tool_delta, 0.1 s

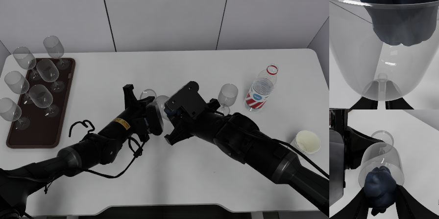R 29 610 309, -42 72 55, 77 -3 64, 28. L -41 675 383, 47 42 78, 23 80 -56, 7. Camera 866, 0 88 47, 100 0 0

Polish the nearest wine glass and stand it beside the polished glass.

R499498501502499571472 L500500500500500500493
